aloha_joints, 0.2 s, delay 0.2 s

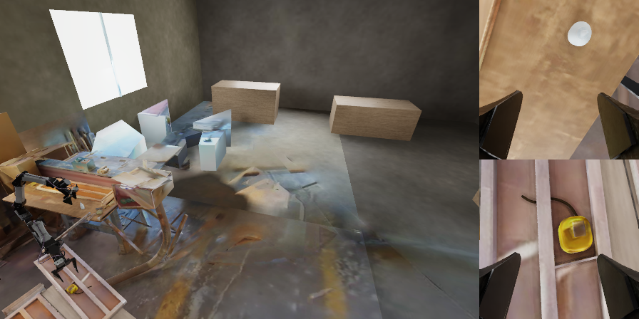R joints -94 144 120 -8 -1 -1, -41 -900 68, -4 -85 -52, -100 4 1, 87. L joints -45 112 87 -33 0 0, 332 -99 91, 39 -38 -84, -70 -71 0, 87. Camera -186 -2428 1556, 71 50 -50, 58 -82 0
[-0.783, 1.946, 1.522, -0.572, -0.003, -0.001, 1.00, -1.636, 2.521, 2.102, -0.135, -0.012, -0.015, 1.00]

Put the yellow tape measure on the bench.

[-0.808, 2.019, 1.592, -0.539, -0.002, 0.000, 1.00, -1.658, 2.620, 2.262, -0.226, -0.012, -0.010, 1.00]
